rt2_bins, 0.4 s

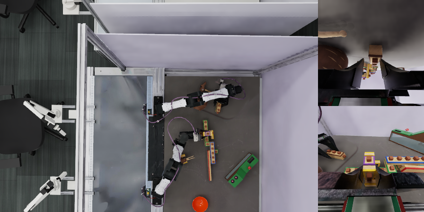R 350 134 77, 100 8 0, 8 -100 0, 31. L 444 348 32, -10 -26 -96, 99 -15 -6, 50. Camera 56 289 2009, -3 2 -100, 100 1 -3

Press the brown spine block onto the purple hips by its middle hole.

0 128 128 128 128 128 128 255 128 127 120 128 127 129 112
